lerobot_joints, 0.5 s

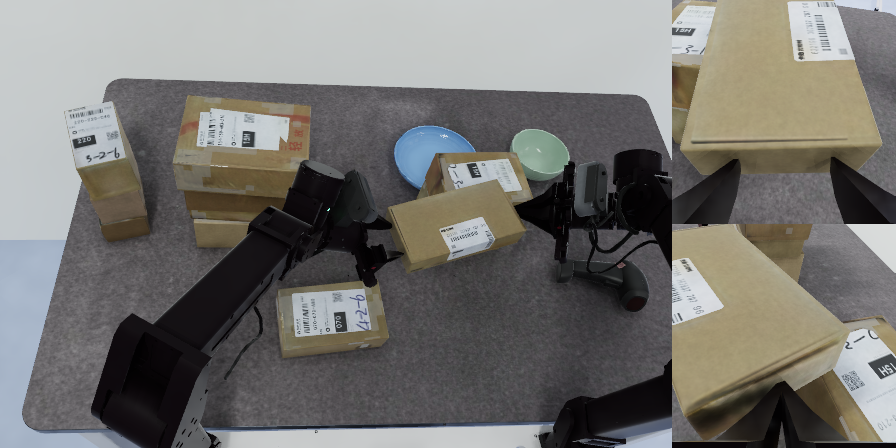R joints -11 86 73 -56 -56 -74, 335 -223 234, 36 77 -52, 93 -34 14, 0. L joints -32 87 66 -18 41 28, 293 -10 215, 14 -86 -48, -98 -18 2, 52. Camera -116 189 911, 53 -14 -84, -8 -99 11
{"right_j1.pos": -11.5, "right_j2.pos": 85.8, "right_j3.pos": 73.2, "right_j4.pos": -56.0, "right_j5.pos": -56.2, "right_j6.pos": -74.4, "right_grip.pos": 0, "left_j1.pos": -31.6, "left_j2.pos": 87.1, "left_j3.pos": 65.7, "left_j4.pos": -17.9, "left_j5.pos": 40.8, "left_j6.pos": 28.2, "left_grip.pos": 58}

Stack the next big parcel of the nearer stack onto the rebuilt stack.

{"right_j1.pos": -15.1, "right_j2.pos": 96.9, "right_j3.pos": 89.8, "right_j4.pos": -69.1, "right_j5.pos": -54.5, "right_j6.pos": -76.9, "right_grip.pos": 0, "left_j1.pos": -33.7, "left_j2.pos": 100.5, "left_j3.pos": 84.4, "left_j4.pos": -20.2, "left_j5.pos": 40.5, "left_j6.pos": 27.0, "left_grip.pos": 57}
